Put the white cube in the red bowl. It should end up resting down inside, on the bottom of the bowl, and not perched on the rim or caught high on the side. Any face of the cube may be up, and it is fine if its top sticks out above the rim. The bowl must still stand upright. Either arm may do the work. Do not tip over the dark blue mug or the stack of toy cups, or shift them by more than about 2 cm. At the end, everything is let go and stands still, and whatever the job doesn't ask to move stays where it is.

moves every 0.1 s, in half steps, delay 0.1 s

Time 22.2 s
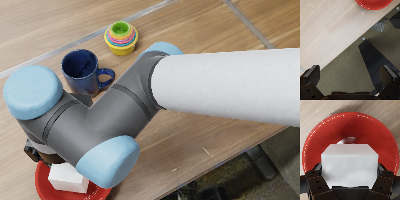C560 R465682316500600500599500487062 L436625272500600497598499480085

R504522500
R504520500
R504518500
R504516500
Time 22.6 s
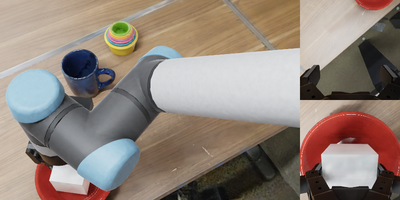C560 R465684316500600500599500487062 L436625272500600497598499480085

R503514502
R502514501
R502512501
R502512501
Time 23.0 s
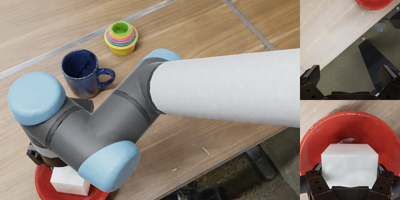C560 R465685316500600500599500487062 L436625272500600497598499480085

R504512500
R504512500
R504512500
R504512500
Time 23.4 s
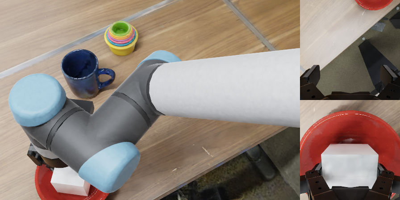C560 R465687316500600500599500487062 L436625272500600497598499480085

R504510500
R504510500
R504510500
R502510501
